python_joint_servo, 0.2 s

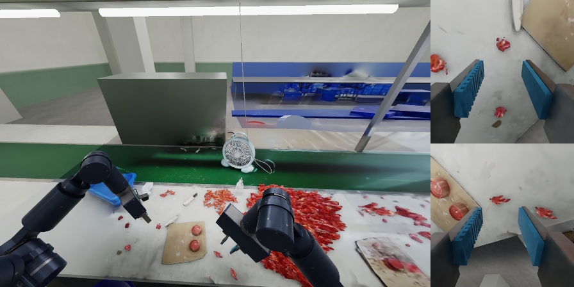R joints 130 -116 44 94 24 -118 -76, 391 -48 86, 9 33 -94, -58 -75 -31, 35. L joints -128 -76 127 -103 -51 111 -7, 500 284 85, -3 -28 -96, -72 -66 22, 36. Torso joints 556. Base. Camera 143 -3 669, 85 0 -53, 0 -100 0
right.servo_j([2.275, -2.028, 0.774, 1.638, 0.412, -2.060, -1.328])
right.gripper.move(0.035)
left.servo_j([-2.228, -1.331, 2.220, -1.792, -0.893, 1.932, -0.130])
left.gripper.move(0.036)
torso.move(0.556)
base.move(0.000, 0.000, 0.000)

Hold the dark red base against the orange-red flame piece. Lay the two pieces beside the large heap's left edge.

right.servo_j([2.288, -2.103, 0.792, 1.533, 0.341, -2.085, -1.120])
right.gripper.move(0.033)
left.servo_j([-2.235, -1.381, 2.267, -1.773, -0.826, 1.960, -0.289])
left.gripper.move(0.034)
